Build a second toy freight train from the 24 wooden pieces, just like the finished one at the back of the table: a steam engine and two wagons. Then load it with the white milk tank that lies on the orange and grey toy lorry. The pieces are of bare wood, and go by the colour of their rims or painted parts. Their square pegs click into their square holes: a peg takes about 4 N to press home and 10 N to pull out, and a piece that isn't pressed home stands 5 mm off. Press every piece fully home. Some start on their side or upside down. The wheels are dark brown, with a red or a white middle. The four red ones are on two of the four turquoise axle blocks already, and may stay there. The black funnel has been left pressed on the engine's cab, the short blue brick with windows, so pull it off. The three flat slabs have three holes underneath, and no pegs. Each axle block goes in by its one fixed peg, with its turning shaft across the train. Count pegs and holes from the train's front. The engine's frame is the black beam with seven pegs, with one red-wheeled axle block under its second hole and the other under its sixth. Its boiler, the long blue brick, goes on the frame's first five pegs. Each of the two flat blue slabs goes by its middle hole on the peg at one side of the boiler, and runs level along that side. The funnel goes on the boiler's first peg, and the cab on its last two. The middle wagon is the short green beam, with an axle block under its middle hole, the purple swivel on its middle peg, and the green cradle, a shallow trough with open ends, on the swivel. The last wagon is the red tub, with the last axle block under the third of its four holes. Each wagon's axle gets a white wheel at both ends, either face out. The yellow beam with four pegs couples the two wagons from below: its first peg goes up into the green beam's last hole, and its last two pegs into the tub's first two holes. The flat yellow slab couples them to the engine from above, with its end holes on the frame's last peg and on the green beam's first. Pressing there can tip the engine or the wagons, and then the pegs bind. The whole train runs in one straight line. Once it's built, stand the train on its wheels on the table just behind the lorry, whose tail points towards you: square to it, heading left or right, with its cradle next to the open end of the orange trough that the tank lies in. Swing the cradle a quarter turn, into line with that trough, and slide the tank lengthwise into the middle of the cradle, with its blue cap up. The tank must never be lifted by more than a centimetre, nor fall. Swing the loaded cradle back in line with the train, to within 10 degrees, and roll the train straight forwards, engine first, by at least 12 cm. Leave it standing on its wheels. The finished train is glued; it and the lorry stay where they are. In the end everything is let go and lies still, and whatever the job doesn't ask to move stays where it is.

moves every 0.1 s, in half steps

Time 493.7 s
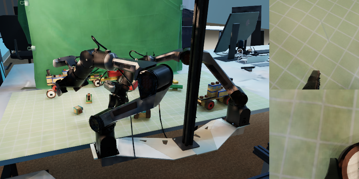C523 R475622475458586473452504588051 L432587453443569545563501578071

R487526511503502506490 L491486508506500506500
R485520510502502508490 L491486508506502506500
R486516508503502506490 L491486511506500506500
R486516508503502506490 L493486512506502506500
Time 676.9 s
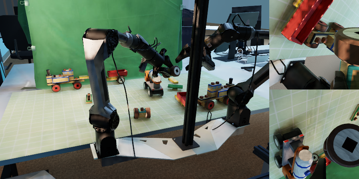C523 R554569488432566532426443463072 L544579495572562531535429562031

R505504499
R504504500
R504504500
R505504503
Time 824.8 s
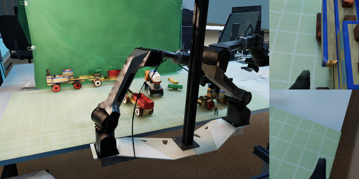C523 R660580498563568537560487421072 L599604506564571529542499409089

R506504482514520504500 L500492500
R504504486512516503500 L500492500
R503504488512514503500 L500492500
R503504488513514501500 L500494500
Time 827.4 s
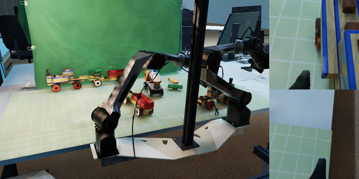C523 R661581493568565533546497411072 L603607508565570530542500409089

L516516509
L513518510
L511516509
L511516509
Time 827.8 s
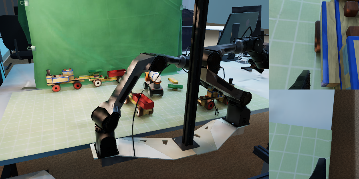C523 R661581493568565533546497411072 L605609508565570530542499409089

L511516509
L508516507
L504514505
L501510503
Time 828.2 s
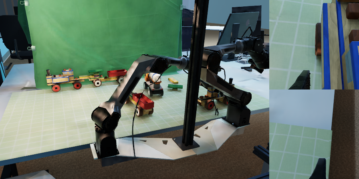C523 R661581493568565533546497411072 L607610509565569530542499409089

L499508502
L499506502
L499508502
L499508502
L499508502
L499508502
L499508502
L497506501
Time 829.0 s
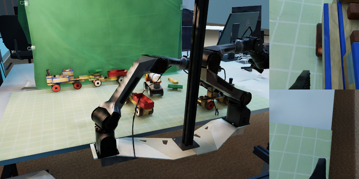C523 R661581493568565533546497411072 L607610510565570530542500409089

L497506501
L498504499
hold
hold
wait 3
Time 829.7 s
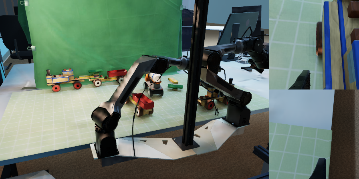C523 R661581493568565533546497411072 L607611509565570530542500409089

L500502500499500502462
L500502500500500500462
L500500500500500500475
L500500500500500500489
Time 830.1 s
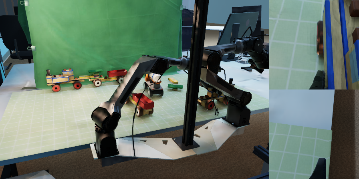C523 R661581493568565533546497411072 L607611510564570530542500409063

L500500500500500500489
L500500500500500500489
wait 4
L498478503
L497456505
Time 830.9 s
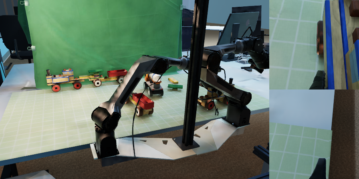C523 R661581493568565533546497411072 L606611509564571529542500409063

L475454520501506503490
L454450536500510504490
L439454550502516501490
L425456561501518498490
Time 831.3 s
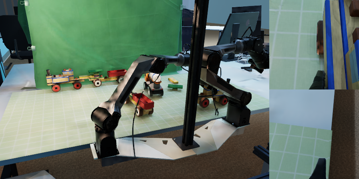C523 R661581493568565533546497411072 L600610512561576522535499406063

L423458564503520495490
L425454558505522491490
L435452548507522488490
L447448539508520486490
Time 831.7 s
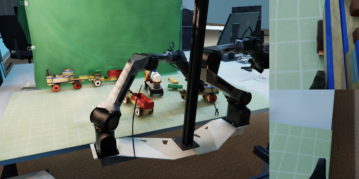C523 R661581493568565533546497411072 L587609521563576514523498403063

L462448529508514486490
L478458517506510485490
L491468508506508485490
L496474507505504487490
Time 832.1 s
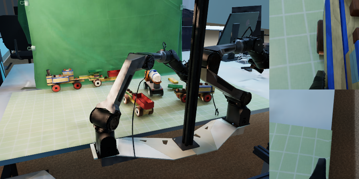C523 R661581493568565533546497411072 L582610523566575509516498401063

L497474510507502488490
L498474511506498490490
L500480512506498490490
L500484512503496490490
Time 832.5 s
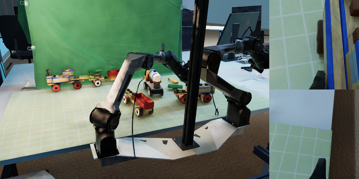C523 R661581493568565533546497411072 L582610523567573509514499401063

L500490512503496490490
L501488510502494492490
L499486509501496494490
L497486510503496495490
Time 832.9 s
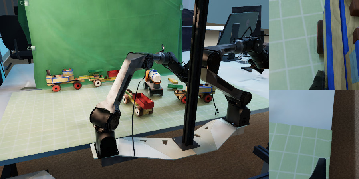C523 R661581493568565533546497411072 L583611523568572509514499401063

L497486510503496495490
L497486510503496495490
L497486510500494496490
L497484510500494496490
L497486510502494497490
L496486511502496497490
L496484511502496497490
L496484511502496497490
L496484511502496497490
L497484510502496497490
L497486510502496497490
L498486508502496497490
L497488510503494495490
L497490512503494495490
L496492514503494495490
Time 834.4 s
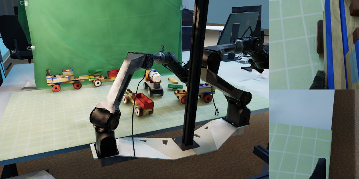C523 R661581493568565533546497411072 L583611523569572510514499401063

L498492515503492495490
L498492515503492495490
L496492514503494495490
L496492514503494495490
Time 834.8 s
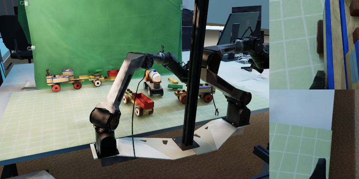C523 R661581493568565533546497411072 L583611523569572510515499401063

L496492514503494495490
L495492513502494497490
L496492511502494497490
L495492513502494497490
L495492513502494497490
L496492511504496498490
L496492511504496498490
L496492511505496496490
L496492511502494497490
L496492511502494497490
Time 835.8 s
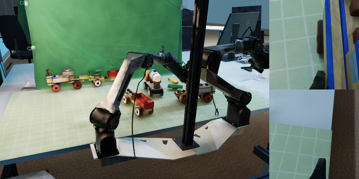C523 R661581493568565533546497411072 L583611523569571510516499401063

L497492512502496497490
L497492512502496497490
L497492512502496497522
L497492512502496497522
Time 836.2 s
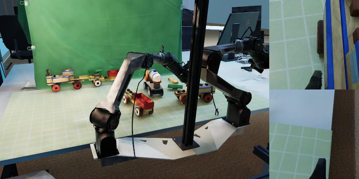C523 R661581493568565533546497411072 L583611523569571511516500401075

L497492512504496498515
L498492511502496497500
L499494506
L498494503
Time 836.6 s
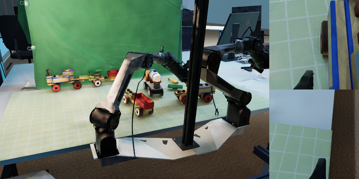C523 R661581493568565533546497411072 L582611525569571512517500401083

L498494503
L484480500
L467464497
L457450494501500498500
L457446491
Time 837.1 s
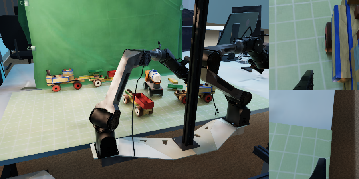C523 R661581493568565533546497411072 L578604526570570515519502402083

L477426489506508494500
L497408489511512490500
L500406479518520497500
L497410470525524505500
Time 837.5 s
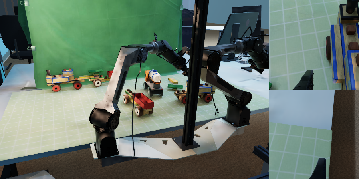C523 R661581493568565533546497411072 L576590526573566516514509401083

L477452461525524521500
L461492456525524533500
L449524456522522541495
L440540456520520544495
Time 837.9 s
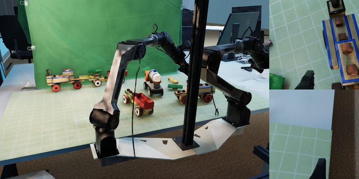C523 R661581493568565533546497411072 L570586521565574519500524403080

L435542457518520545500
L432538458518522545500
L428534460518522545500
L427532462518522545500
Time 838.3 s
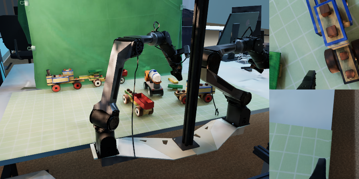C523 R661581493568565533546497411072 L560590515548585522484533407079

L424530463518524545500
L423526462518524545500
L422524464518524545500
L420522467516524544500
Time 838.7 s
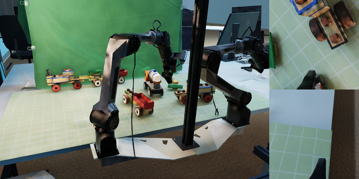C523 R661581493568565533546497411072 L548592511531591527464538415079

L419518469516524544500
L416516470516524544500
L416514470515524546500
L415512471515524546500
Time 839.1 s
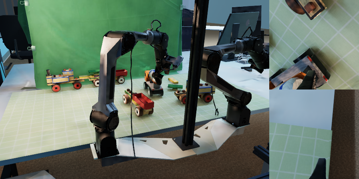C523 R661581493568565533546497411072 L536593507515593534447537424079

L416508474515526546500
L416506474515526546500
L416502477515526546500
L416500477514524548500
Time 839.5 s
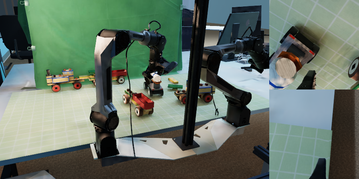C523 R661581493568565533546497411072 L524592504500591542430530436079

L418506478514524548500
L418510478511526548500
L429534475506526545500
L442548476500526539500
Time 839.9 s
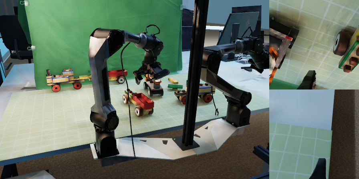C523 R661581493568565533546497411072 L513593501486586549417516447079

L456554477497522533500
L473550482494518522500
L486542485495514513500
L491536488494510510500
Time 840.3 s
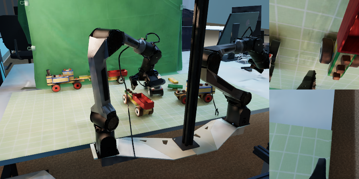C523 R661581493568565533546497411072 L508600498481586548412507453079

L493534489495508509500
L493532489495508509500
L494532490493508508500
L494532490493508508500
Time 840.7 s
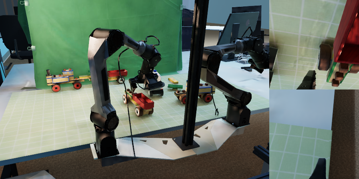C523 R661581493568565533546497411072 L508603497481586547411505455079

L494532490493506508500
L493532489493506508500
L492526491495504509500
L493520492496504507500
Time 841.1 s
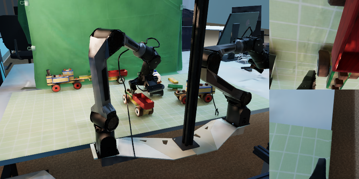C523 R661581493568565533546497411072 L508605497480587546410503456079

L494516494496504507500
L494516494496504507500
L494516494496504507500
L494516494497504505500
L494514494497504505500
L494514494497504505500
L494514494497504505500
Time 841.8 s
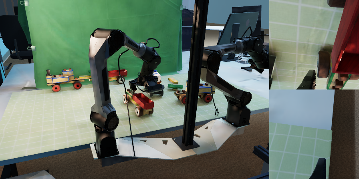C523 R661581493568565533546497411072 L508606497480587546410503456079

L494514494496504507500
L494514494496502507500
L494512494496502507500
L494512494497502505500
L494512494497504505500
L496512495497504505500
L494512494497502505500
L494512494497502505500
L487530502497502505500
L483544506496504507500
L481552510496504507500
L483540506499502506500
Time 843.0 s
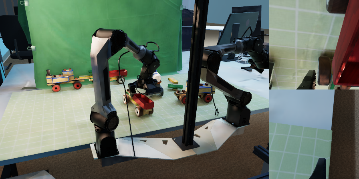C523 R661581493568565533546497411072 L507610498480587546409502458079

L484534507
L485532505
L485534505497502505500
L486534504497502505500
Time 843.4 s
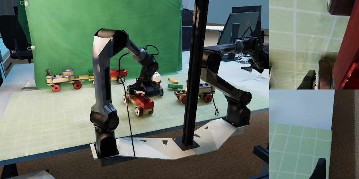C523 R661581493568565533546497411072 L506613500481586546409502458079

L487530502497502505500
L487530502497500505500
L487530502497500505500
L486528501495500504500
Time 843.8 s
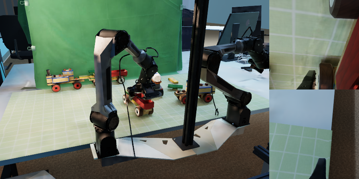C523 R661581493568565533546497411072 L506615501480586547409502458079

L488524497495502504500
L489518496497502505500
L490516494496502507500
L491516492496502507500
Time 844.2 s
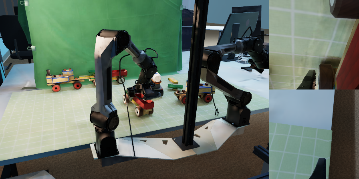C523 R661581493568565533546497411072 L505616502481586547409502458079

L491516492496500507500
L490514494497500505500
L488514493497500505500
L490512494497502505500
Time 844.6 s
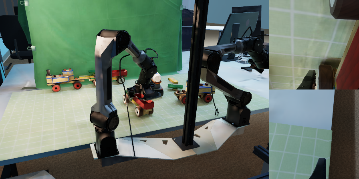C523 R661581493568565533546497411072 L505617502480586546410502457079

L488514493495502504500
L488514493495502504500
L491514492497502505500
L492512491497502505500
L492514491495500504500
L491512492495500504500
L491512492497502505500
L491512492497502505461
L491512492495500504461
L489512491497500505475
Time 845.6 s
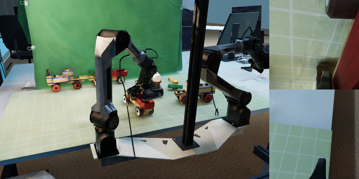C523 R661581493568565533546497411072 L505617502480586546410502457052

L491512492497502505488
L491512492495502504488
L491512492495502504488
L491512492497502505490
L493512492497500505490
L491512492495500504490
L491512492497502505490
L492512493497502505490
L491512492495502504490
L491512492497502505490
L491512492497502505490
L491512492495500504490
L491512492495502504490
L491512492497502505490
L492512491497500505490
L491512492495500504490
L491488492497500505490
L492466493
L495436501502500501490
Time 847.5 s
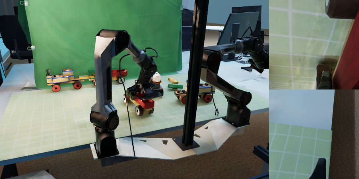C523 R661581493568565533546497411072 L505615501480587546410502457052

L498410511507496500490
L498396520514488492490
L493390524519478488490
L491418516515468483490
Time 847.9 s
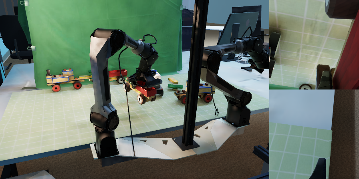C523 R661581493568565533546497411072 L506599505482584551413510452052

L491444508509462477490
L490474501503458474490
L490488497500456472490
L493496496500454472490
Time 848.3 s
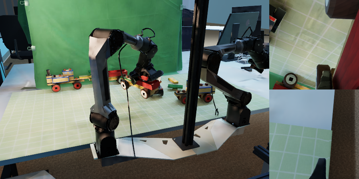C523 R661581493568565533546497411072 L505595506483585549428523435052

L495500497500454472490
L495502497500454472490
L497506498499454474490
L497506498497454473490
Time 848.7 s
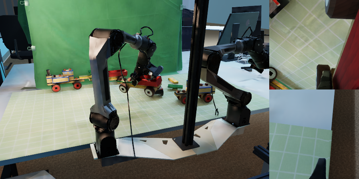C523 R661581493568565533546497411072 L505595505484588545450532420052

L499506497497454473490
L499506497497454473490
L499506497496454475490
L500506500496454475490
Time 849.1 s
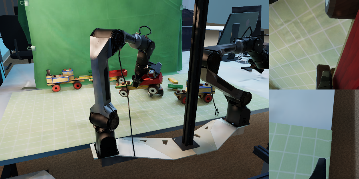C523 R661581493568565533546497411072 L505597505487591540476536410052

L500506500496454475490
L501504498496454475490
L501504498496454475490
L503504499496452475490
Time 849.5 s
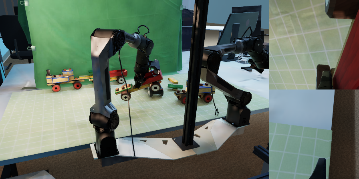C523 R661581493568565533546497411072 L505598504490593536504536407052

L503504499495452476490
L504504500495452476490
L503504499495452476490
L505502499495452476490
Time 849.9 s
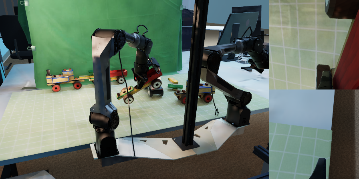C523 R661581493568565533546497411072 L506599504493595532532532411052

L504502500495454476490
L506502501494454475490
L504502500494452475490
L506500501494452475490
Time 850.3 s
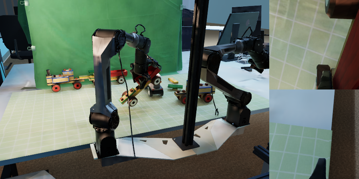C523 R661581493568565533546497411072 L507599504497596528557524421052

L506500501493452477490
L508500502493452477490
L508500502493452477490
L508498502493452477490
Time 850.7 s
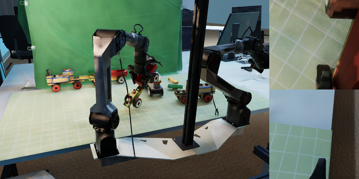C523 R661581493568565533546497411072 L508600504502597524578514438052

L508498502491452479490
L506498501495468485490
L504498500498482492490
L502498501499494497490
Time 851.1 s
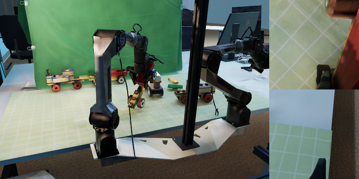C523 R661581493568565533546497411072 L509600505505597523587507452052

hold
hold
L503496502496484491490
L505496503495468485490
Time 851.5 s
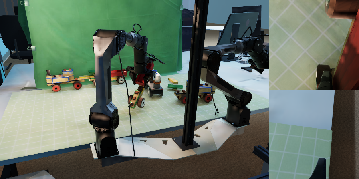C523 R661581493568565533546497411072 L509600505506597522589505455052

L508496502490458481490
L510498503491454479490
L510498503490454478490
L510496503490452478490
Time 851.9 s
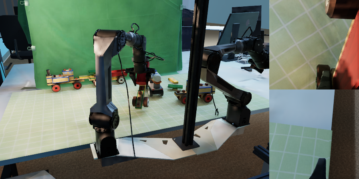C523 R661581493568565533546497411072 L510599505511597520597493479052

L510494506489452480490
L510494506489454480490
L509496505489454480490
L509496505487454479490
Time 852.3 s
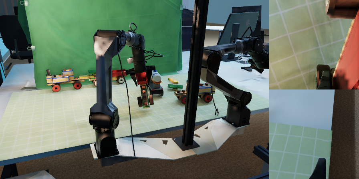C523 R661581493568565533546497411072 L512599506516597518598482505052

L510494506487454479490
L510492506487454479490
L510492506486454480490
L510492506486454480490
